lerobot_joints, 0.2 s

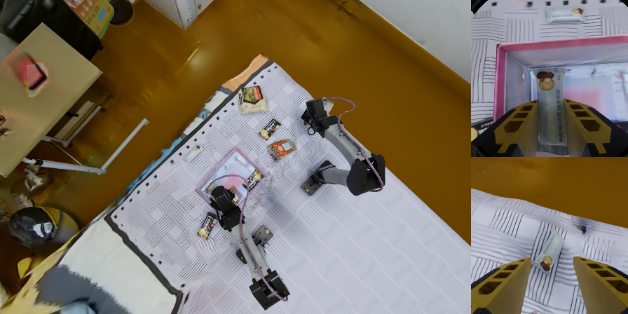R joints -26 81 46 -34 23 44, 237 -416 85, 13 -50 -86, -96 -27 1, 61. L joints -14 76 43 -27 -8 -13, 307 181 92, 51 2 -86, 3 -100 -1, 29. Camera 281 84 1085, 9 -8 -99, -70 -71 0
{"right_j1.pos": -25.9, "right_j2.pos": 80.9, "right_j3.pos": 45.5, "right_j4.pos": -33.5, "right_j5.pos": 23.0, "right_j6.pos": 44.0, "right_grip.pos": 64, "left_j1.pos": -13.6, "left_j2.pos": 75.6, "left_j3.pos": 42.6, "left_j4.pos": -27.1, "left_j5.pos": -8.4, "left_j6.pos": -12.9, "left_grip.pos": 30}

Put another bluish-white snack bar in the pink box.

{"right_j1.pos": -23.9, "right_j2.pos": 85.8, "right_j3.pos": 50.2, "right_j4.pos": -39.0, "right_j5.pos": 28.5, "right_j6.pos": 59.1, "right_grip.pos": 64, "left_j1.pos": -12.8, "left_j2.pos": 80.4, "left_j3.pos": 37.3, "left_j4.pos": -13.7, "left_j5.pos": -8.4, "left_j6.pos": -12.4, "left_grip.pos": 26}
